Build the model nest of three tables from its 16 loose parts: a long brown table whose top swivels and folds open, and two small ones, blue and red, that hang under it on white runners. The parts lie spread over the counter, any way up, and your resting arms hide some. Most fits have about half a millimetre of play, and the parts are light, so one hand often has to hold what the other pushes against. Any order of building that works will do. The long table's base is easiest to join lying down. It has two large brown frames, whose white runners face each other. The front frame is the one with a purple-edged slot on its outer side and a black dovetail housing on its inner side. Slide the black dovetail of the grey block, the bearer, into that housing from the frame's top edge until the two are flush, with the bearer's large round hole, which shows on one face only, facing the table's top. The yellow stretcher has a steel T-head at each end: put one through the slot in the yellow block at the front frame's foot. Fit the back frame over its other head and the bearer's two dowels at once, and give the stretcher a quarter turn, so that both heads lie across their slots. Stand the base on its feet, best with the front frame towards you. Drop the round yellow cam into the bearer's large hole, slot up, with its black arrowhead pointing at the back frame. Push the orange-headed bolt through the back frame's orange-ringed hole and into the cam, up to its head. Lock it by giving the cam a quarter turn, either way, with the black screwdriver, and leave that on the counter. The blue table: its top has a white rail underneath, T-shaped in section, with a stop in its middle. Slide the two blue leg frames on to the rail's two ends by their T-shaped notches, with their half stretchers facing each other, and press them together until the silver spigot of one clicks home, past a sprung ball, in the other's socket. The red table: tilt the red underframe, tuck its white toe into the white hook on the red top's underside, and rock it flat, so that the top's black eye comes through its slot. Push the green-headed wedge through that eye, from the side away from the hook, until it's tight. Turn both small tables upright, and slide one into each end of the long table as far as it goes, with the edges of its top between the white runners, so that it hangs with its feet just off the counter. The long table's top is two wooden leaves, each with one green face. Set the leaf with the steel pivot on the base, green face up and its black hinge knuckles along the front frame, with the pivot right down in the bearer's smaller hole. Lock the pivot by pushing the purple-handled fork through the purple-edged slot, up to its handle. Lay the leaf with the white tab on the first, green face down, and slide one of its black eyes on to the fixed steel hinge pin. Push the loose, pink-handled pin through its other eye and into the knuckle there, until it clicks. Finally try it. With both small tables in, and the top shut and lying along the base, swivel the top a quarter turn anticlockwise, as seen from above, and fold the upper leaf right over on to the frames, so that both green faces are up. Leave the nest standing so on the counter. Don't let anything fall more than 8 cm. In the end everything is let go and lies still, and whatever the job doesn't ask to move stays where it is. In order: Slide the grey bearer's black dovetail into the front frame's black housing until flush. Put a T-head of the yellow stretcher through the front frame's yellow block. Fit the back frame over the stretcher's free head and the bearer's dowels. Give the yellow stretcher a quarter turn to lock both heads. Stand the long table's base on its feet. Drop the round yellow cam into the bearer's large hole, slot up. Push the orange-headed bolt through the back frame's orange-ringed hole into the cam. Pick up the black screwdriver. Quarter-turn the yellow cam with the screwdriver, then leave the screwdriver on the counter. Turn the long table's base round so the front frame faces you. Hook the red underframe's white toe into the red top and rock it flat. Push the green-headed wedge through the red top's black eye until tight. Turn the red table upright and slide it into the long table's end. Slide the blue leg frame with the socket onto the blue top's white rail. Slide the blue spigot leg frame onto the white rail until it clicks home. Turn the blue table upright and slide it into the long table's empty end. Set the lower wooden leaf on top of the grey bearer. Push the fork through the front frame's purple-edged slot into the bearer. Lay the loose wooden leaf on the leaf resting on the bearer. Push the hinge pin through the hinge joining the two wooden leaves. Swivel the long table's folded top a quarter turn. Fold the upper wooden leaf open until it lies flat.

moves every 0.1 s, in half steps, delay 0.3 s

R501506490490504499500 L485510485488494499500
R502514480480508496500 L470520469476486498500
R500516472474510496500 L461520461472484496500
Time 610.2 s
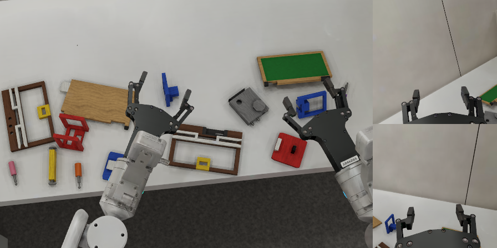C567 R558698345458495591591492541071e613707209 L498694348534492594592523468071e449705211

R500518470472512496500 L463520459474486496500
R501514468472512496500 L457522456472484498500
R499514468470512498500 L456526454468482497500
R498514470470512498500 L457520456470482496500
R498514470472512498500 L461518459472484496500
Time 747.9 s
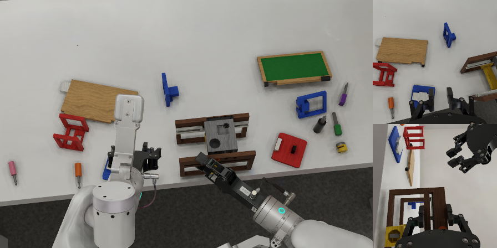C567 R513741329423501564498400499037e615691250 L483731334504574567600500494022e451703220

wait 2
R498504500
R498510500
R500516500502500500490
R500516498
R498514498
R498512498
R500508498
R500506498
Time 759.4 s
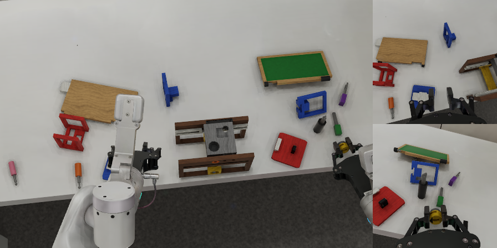C567 R588754342479541589593480531019e641683229 L483731334504574567600500494022e451703220

R491484507474488480490
R489486509476486480490
R489486509476486480490
R489488509475486482490
R491488511475484482490
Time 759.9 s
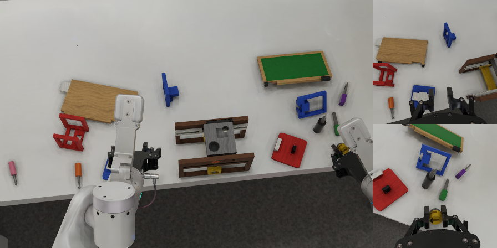C567 R587754341482567572583472547019e643676235 L483731334504574567600500494022e451703220

R491490511475484482490
R491488513475484484490
R489490513473482486490
R491492513473482484490
R491490513475482486490
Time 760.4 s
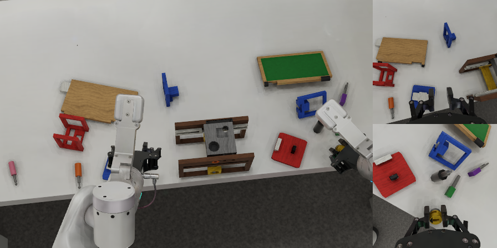C567 R585755340486586549570474566019e639671246 L483731334504574567600500494022e451703220

R489492513475480486490
R493496513473480486490
R489496513473480488490
R489498515481486492490
R491502515488490495490
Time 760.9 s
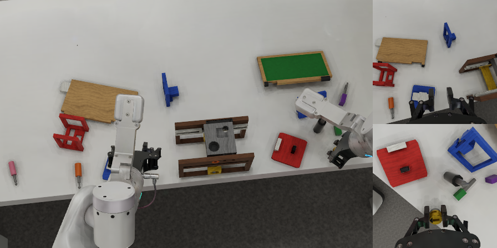C567 R584756339492597521555487582019e629664260 L483731334504574567600500494022e451703220

R493508507488490495490
R494510505488490495490
R494508505490492495490
R496502506496496498490
R496498506
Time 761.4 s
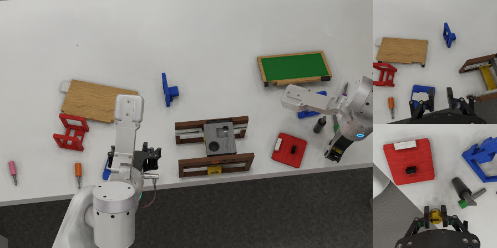C567 R583758340497600503545499589019e615659270 L483731334504574567600500494022e451703220

R498498504
R498498504
R498498504
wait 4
R500504500
R500510500
R500516498
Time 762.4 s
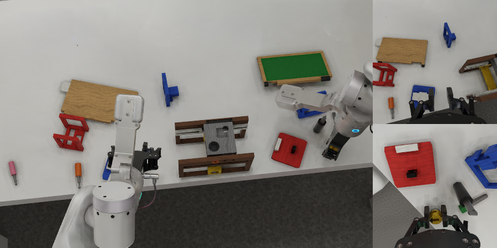C567 R582759340498600500543501591019e610659272 L483731334504574567600500494022e451703220

R500516498
R498514498
R498512498
R498508498
R500504498
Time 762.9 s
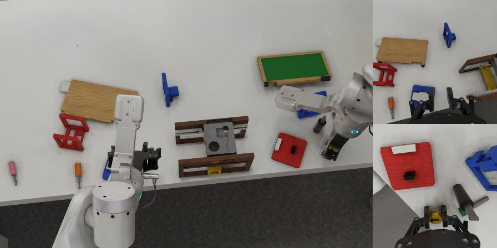C567 R582761341498600500542500591019e609660272 L483731334504574567600500494022e451703220

hold
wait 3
R500502498500500500514
R500502498500500500513
R500500498500500500510
hold
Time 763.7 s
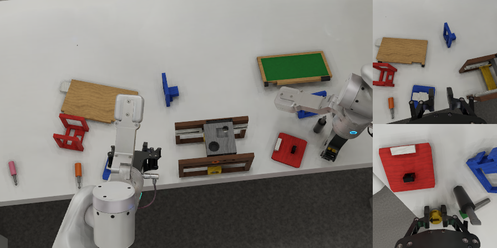C567 R582762341498600500542500591020e608661272 L483731334504574567600500494022e451703220

hold
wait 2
R500490500
R500482500
R500460500
R500442500
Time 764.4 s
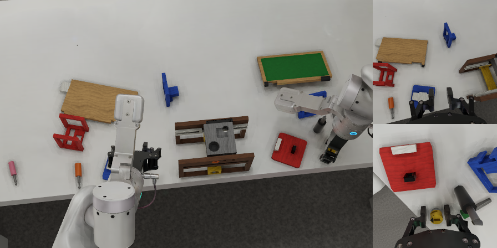C567 R582762340498600500542500591030e609661272 L483731334504574567600500494022e451703220

R506456502505512506500
R510480501513526513500
R513496493513532517500
R513500487510532519500
R511500487510532521500
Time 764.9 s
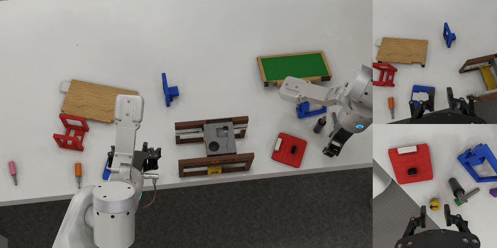C567 R582753341495600504548499588030e616657270 L483731334504574567600500494022e451703220

R511502487508532521500
R509506487503518512500
R505508488
R500504496
hold
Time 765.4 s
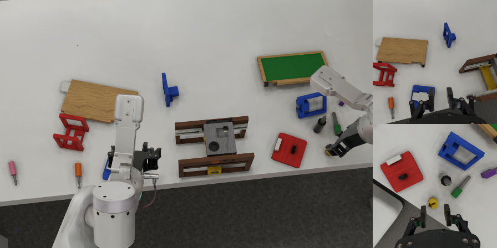C567 R584751340482597518570500571030e629663260 L483731334504574567600500494022e451703220

hold
R496516502
R496526504
R494526502
R496522502
R496520502
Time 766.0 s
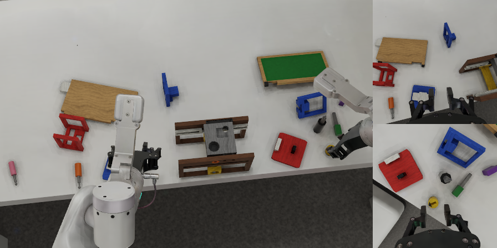C567 R584753340481596518571501570030e630665259 L483731334504574567600500494022e451703220

R498518500
R498518500
R498516502e489496509
R498514502e491494509
R500508506
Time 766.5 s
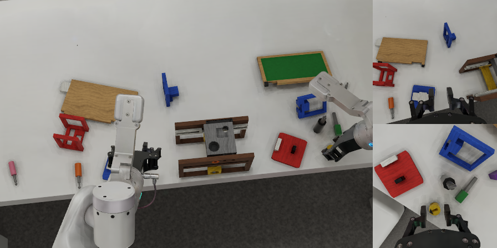C567 R583758341481596518571501570030e627667260 L483731334504574567600500494022e451703220

R498504504500500498470
R498502500500500498470
R500500500500500500481
R500500498498500500482
R500500500498500500482
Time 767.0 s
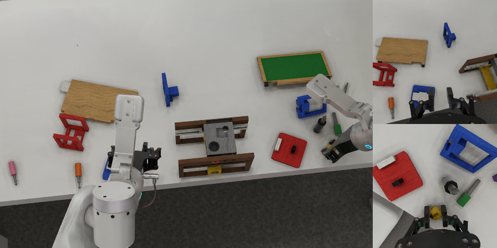C567 R583760341481597518571501570019e626666261 L483731334504574567600500494022e451703220

hold
hold
hold
hold
R494470498 L472502498
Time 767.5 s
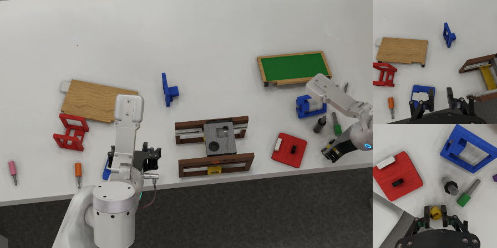C567 R583760341481597517571501570019e626666261 L483731334504574567600500494022e450703220

R488442495 L444502495
R484424501 L428502494
R492450503 L456500494e450474494
R480454504502496500490 L456500494e446470494
R468446499500492500490 L442500495
R456434500502490502490 L430500494
R472456502502494500490e499466512 L454502496
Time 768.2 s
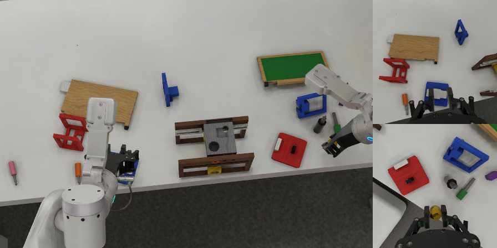C567 R580749340482597517571501570019e628662261 L472732333504574567600499494022e441699218

R462464501500492500490e491466517 L482502499e474478500
R452458502502486498490 Le479480506
R434452501502484502490 L496500500
R458470499500490500490
R456478498500488500490
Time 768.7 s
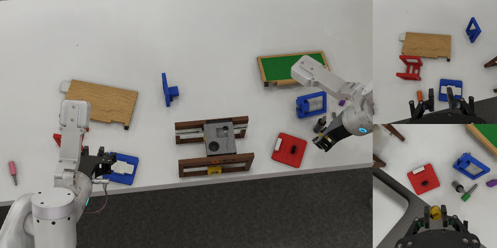C567 R571738339481597515566501575019e627656264 L463732333504574567600500494022e432693216

R442480495500484500490e468466523
R426476498500480502490e460462529 Le483482507
R455478506502486500490 Le481480507
R454486502502488500490 L494498502
R440494497502484500490
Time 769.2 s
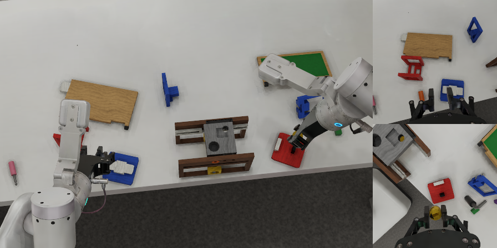C567 R557731338478597511556503583019e621650269 L463732333504574567600500494022e430692216

R420492495500480502490
R450494498500488500490e461476517
R450498500502488500490e461478515 Le486484505
R442502501502484500490 Le486482505
R428504496500480502490 L496500500
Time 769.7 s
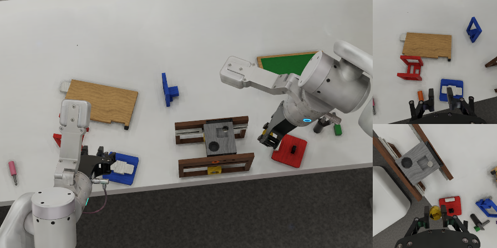C567 R543729337476597508544503590019e611646274 L462732333504574567600500494022e429690216

R450504498500486500490
R460506499502492500490
R464510499502494500490
R466514497500494500490
R470512496498494500490
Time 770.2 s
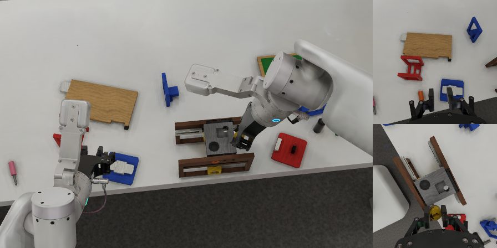C567 R530729337475597506533503594019e600644277 L462732333504574567600500494022e427688217

R476510496 Le492488505
R482508499500496502490 Le492488505
R484508499
R486508497500498500490
R484508497500496500490e484494503
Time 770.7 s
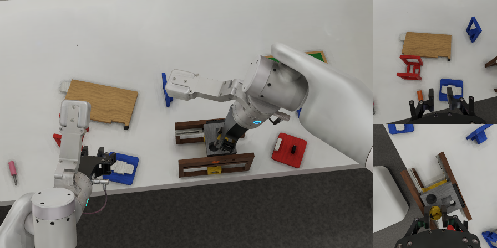C567 R523732337474597505529503596019e594645278 L462732333504574567600500494022e426687217

R486506499e482492501
R492500503
R496498502
hold
hold
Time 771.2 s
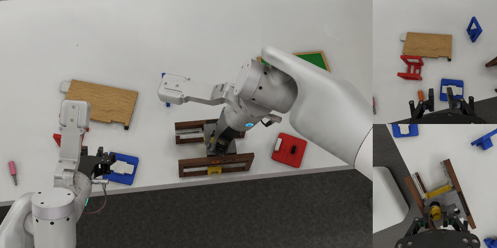C567 R519733336474597504526503596019e591645278 L462732333504574567600500494022e426687217

hold
R498506500502498502490
R500512500503498506490
R502514496
R502508496
R498502498
hold
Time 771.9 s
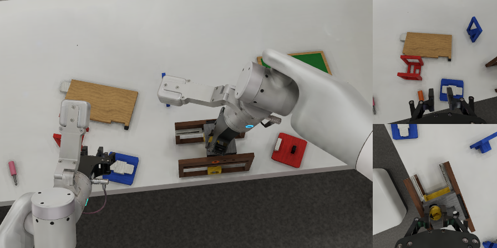C567 R519735336472596506525502597019e591646278 L462732333504574567600500494022e426687217

hold
R498502498
R498502498500498504490
R498504498
R500504498
R498504500
R498504500
hold
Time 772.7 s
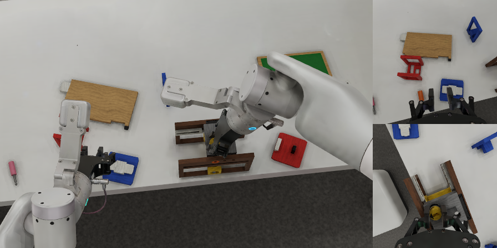C567 R519736336470595505525502597019e593647278 L462732333504574567600500494022e426687217

R500504500
hold
R500502500
R500502502
R498504502
R500504500
R500504500
R500506500
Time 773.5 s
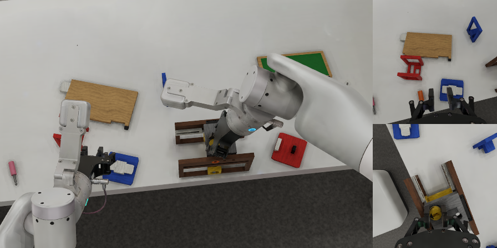C567 R519736336470595505525503597019e593647278 L462732333504574567600500494022e426687217

R500508500
R500506498
hold
hold
hold
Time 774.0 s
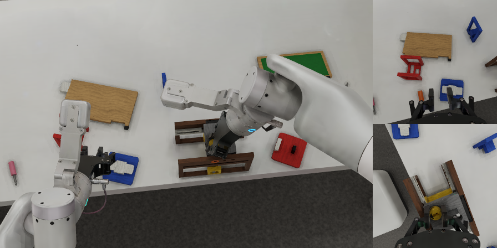C567 R519737336470595505525503597019e592648278 L462732333504574567600500494022e426687217

R500502500500500500514
R500502500500500500507
hold
hold
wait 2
R502492500
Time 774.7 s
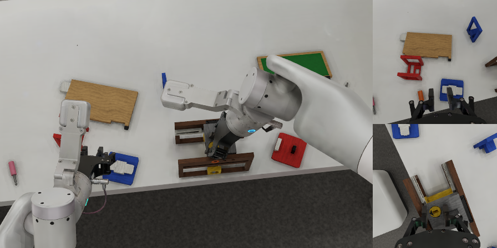C567 R519738336470595505525503597026e592648278 L462732333504574567600500494022e426687217

R504484498
R512460497
R518440497
R512456503
R504482504
R500496498
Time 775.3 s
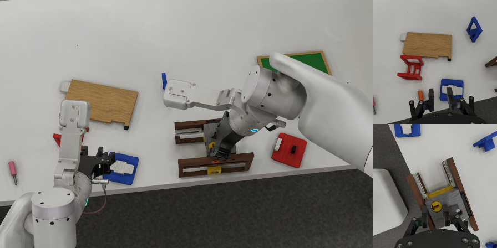C567 R521734335470595505524503597026e594646278 L462732333504574567600500494022e426686217

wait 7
L498504500497510510500
L496508500494522522500
L494510502492528525500
L494508503492528523500
L492508503494528524500
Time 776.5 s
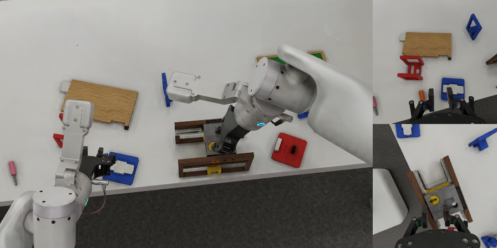C567 R522730335470595505525503597026e597643278 L462733332504575566599505489022e425685218

L492508501494528524500e480452526
L492510501492528523500e482450527
L490506503494530524500
L492506503494530522500
L492508503494530522500
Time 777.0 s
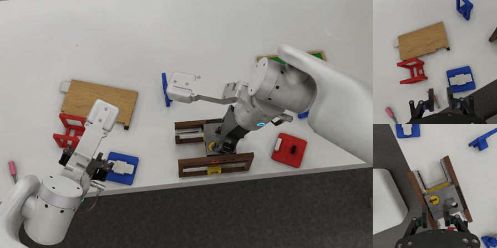C567 R522730335470595505525503597026e597643278 L461736333503580560590524462022e421676225

L492508503494530522500
L492508501494530522500
L492506501492530521500
L492506501492530519500
L496506504495530518500
